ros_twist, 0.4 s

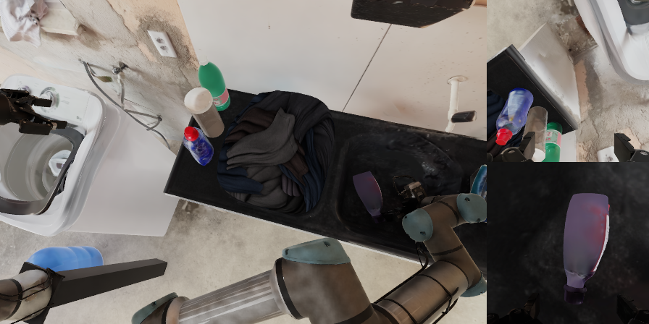R 624 -830 -69, 4 23 -97, 64 -75 -16, 87. L 550 210 409, 43 -26 -87, 53 85 1, 88. Camera 389 -446 960, 26 20 -94, 28 -95 -13

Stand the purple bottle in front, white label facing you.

right_twist: {linear: {x: -0.016, y: -0.009, z: -0.023}, angular: {x: 0.04, y: 0.06, z: -0.10}}
right_gripper: {position: 0.088}
left_twist: {linear: {x: 0.000, y: 0.000, z: 0.000}, angular: {x: 0.00, y: 0.00, z: 0.00}}
left_gripper: {position: 0.087}
